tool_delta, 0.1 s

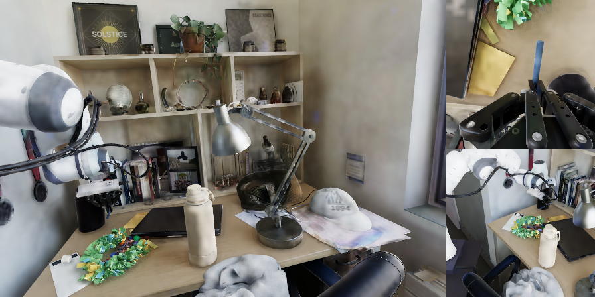R -510 386 847, -5 97 23, -95 2 -32, 8. Camera 489, -1 19 98, 100 7 0

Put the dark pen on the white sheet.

R515505486497503499492
